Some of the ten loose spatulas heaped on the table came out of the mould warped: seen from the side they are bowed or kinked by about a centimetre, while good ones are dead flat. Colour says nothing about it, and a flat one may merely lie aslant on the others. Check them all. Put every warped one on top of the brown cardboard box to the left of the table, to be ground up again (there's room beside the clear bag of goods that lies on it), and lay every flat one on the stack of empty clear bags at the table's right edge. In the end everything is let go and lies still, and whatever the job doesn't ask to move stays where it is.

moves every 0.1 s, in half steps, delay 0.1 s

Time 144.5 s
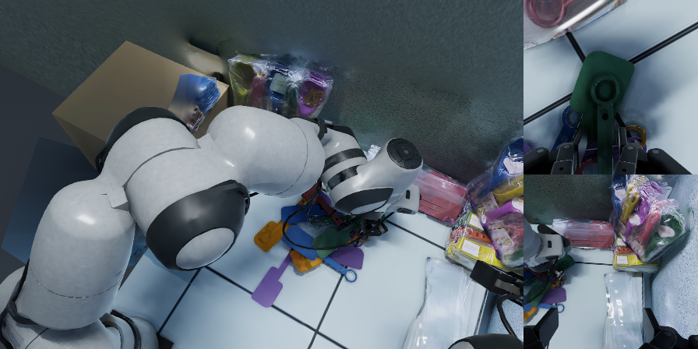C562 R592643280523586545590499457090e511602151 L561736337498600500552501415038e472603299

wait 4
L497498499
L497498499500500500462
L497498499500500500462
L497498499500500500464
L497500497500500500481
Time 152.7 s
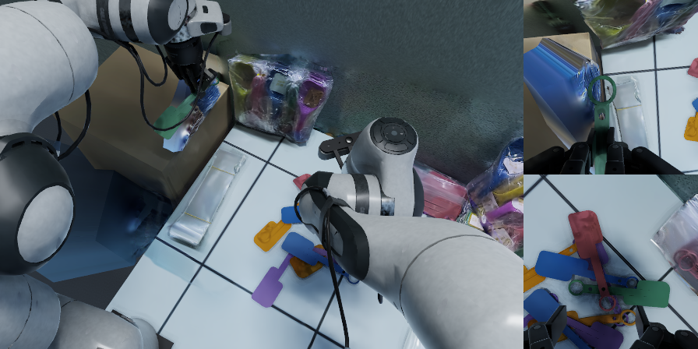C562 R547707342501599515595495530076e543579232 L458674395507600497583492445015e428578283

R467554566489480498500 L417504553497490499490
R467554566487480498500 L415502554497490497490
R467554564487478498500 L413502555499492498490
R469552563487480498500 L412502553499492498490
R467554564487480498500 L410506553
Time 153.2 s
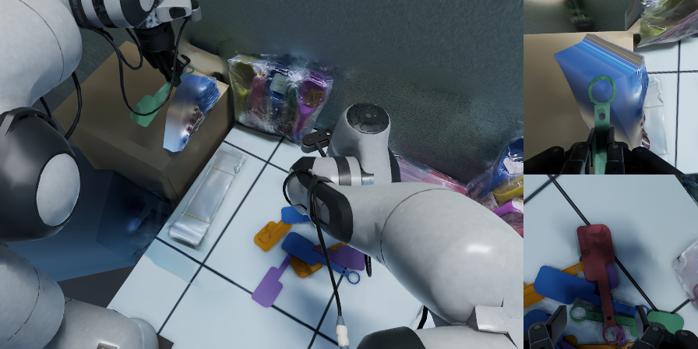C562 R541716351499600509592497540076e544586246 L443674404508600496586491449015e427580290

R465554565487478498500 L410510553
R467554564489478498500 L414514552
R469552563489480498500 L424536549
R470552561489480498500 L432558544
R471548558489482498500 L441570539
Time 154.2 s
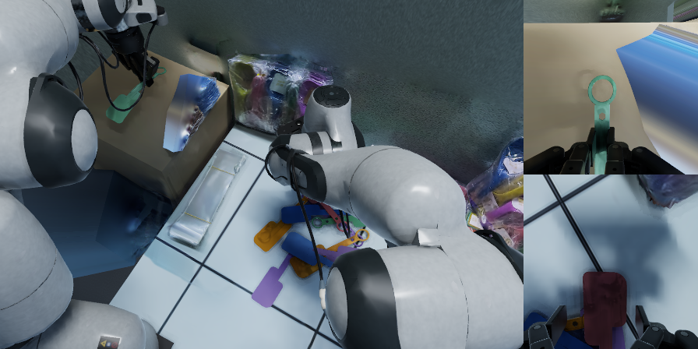C562 R530732367499600501585500553076e543601265 L424691415509599494586490450015e425587304

R497506516 L482534508
R500504513 L483528506
R501502508 L484526503
R501502508 L484526503
R500500506 L485526501
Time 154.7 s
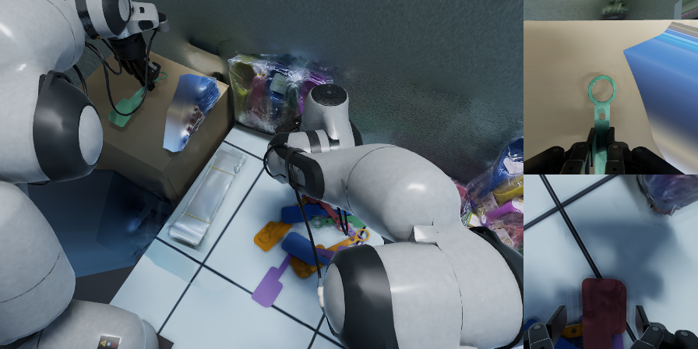C562 R530732368499600501585500553076e543602267 L423695416509599494586490450015e425589307

R500500506 L485528501
R500502506 L485524499
R500502506 L485516499
R499504504 L487512498
L487508498
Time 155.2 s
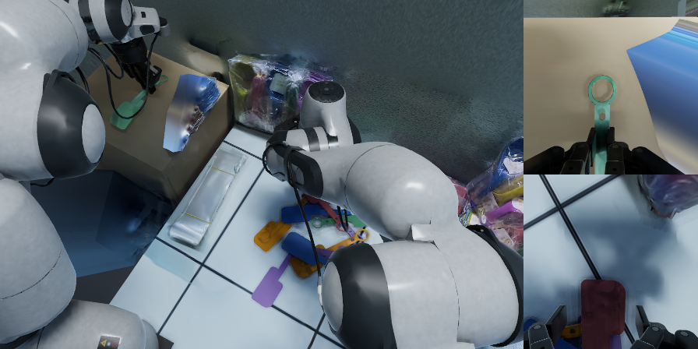C562 R530732369500600500584500555076e543603267 L423698417509599494586490450015e425589308

L487506498
L487506498
R501496497 L489506498
R501496497 L492502494
R501496497 L496498495
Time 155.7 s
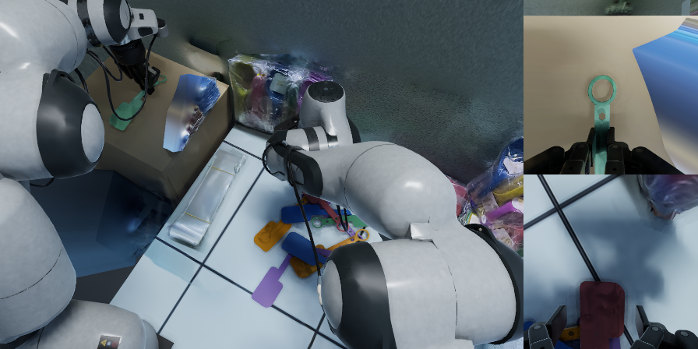C562 R530733369500600500584500555076e543604268 L421700417509600496587490451015e425589308

R501496497 L501494496
R501496497 L503492497
R501496497 L503492497
R501496497 L503494497
R501496497 L503498497
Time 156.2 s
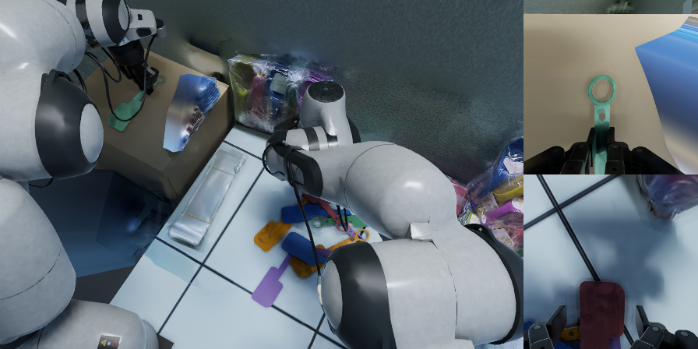C562 R530733369500600500584500554076e543604268 L421699417509600496587490451015e425589307

R501496497 L503500497
R501496497
R501496497
R501496497
hold
hold
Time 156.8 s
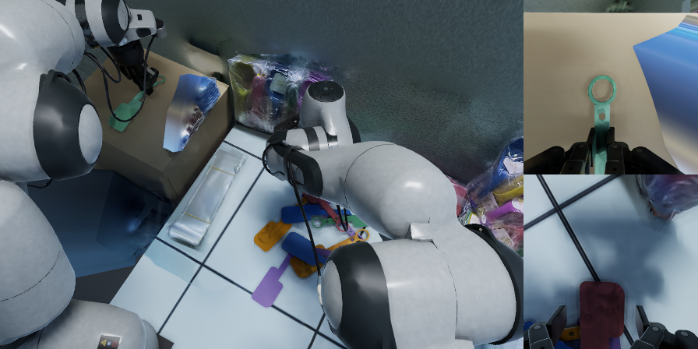C562 R530732369500600500584500554076e543604268 L421699416509600496587490451015e425589307

hold
R501500496
R501502496
R501502496
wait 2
R501508497 L498500501498500501518
R499514498 L498500501498500501518
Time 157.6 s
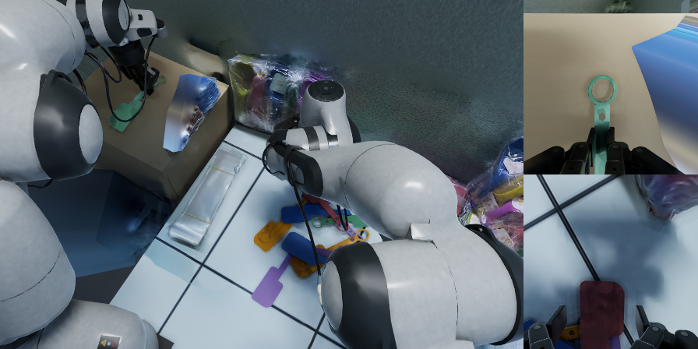C562 R530732368500600500584500554076e543603268 L421699416509600496586490451020e425589307

R500518500 L498500501498500501518
R501516504 L498500501498500501508
R500520506
R501524508
R499530511
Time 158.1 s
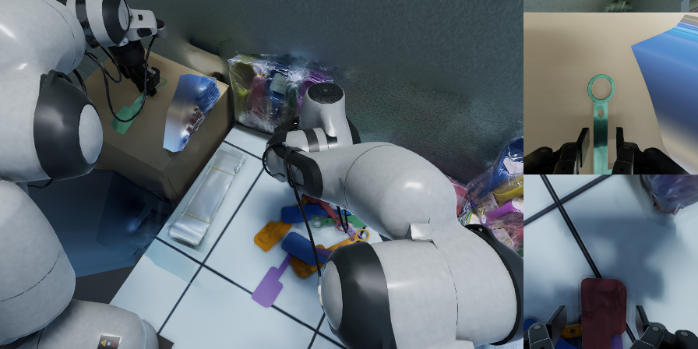C562 R530733367500600499584500554076e543603268 L421699416509599496586490451033e425589307

R500528513 L499500504
R499532515 L497500505
R498534518 L497500505
R498534518 L497502503
R496536520 L497504503
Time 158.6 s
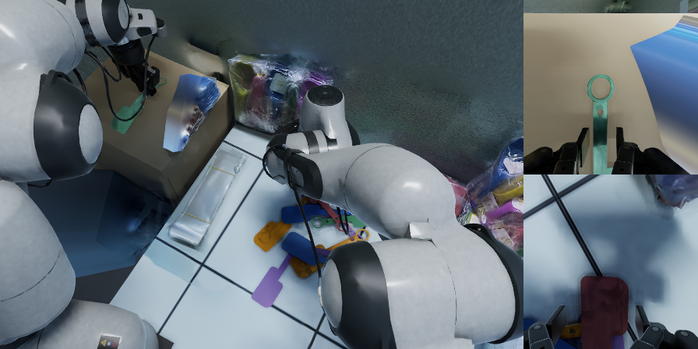C562 R531735366501600498584501554076e543604268 L422698416509599495586490451033e425589307

R496536520 L497504503
R496536520 L497504503
R497534522 L498504501
R497532522 L498502501
R497528522
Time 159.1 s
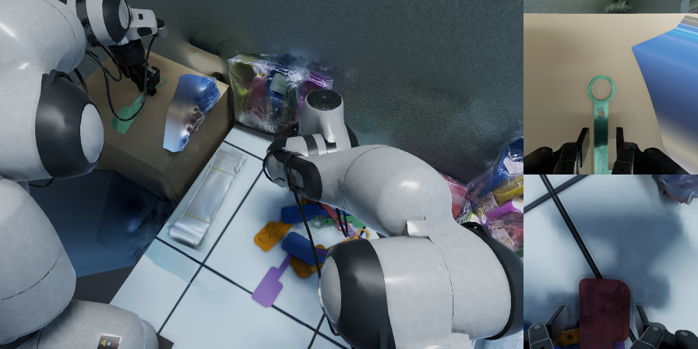C562 R531739366500600498584501554076e543605269 L421699416509599495586490451033e425589307

R497528522
R497528522
R497528522
R497528522
R497528522
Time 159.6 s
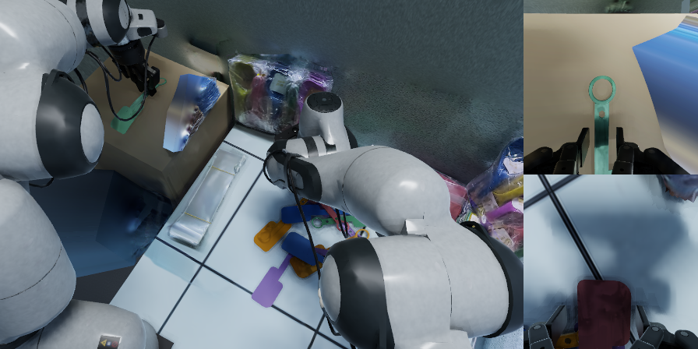C562 R531740366500600498584501554076e543606270 L421699417509599495586490451033e425589308

R497528522
R498528524
R498530524
R496530525
R496530525
